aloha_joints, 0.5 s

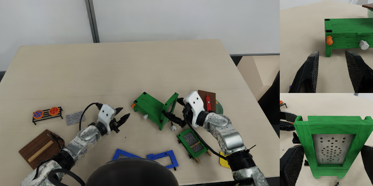R joints -40 -53 17 9 47 24 38, 387 -131 134, 63 71 -32, 75 -66 -1, 72. L joints -49 42 -57 25 -59 -11 -12, 406 39 73, 72 -68 -16, -69 -73 1, 36. Camera 19 2 671, 63 -3 -78, -2 -100 2
[-0.863, 0.737, -0.997, 0.439, -1.034, -0.195, -0.203, 0.43, -0.699, -0.933, 0.304, 0.156, 0.819, 0.414, 0.670, 0.88]

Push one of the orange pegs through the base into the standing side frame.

[-0.881, 0.689, -1.008, 0.483, -1.007, -0.194, -0.161, 0.41, -0.699, -0.933, 0.304, 0.156, 0.818, 0.414, 0.670, 0.38]
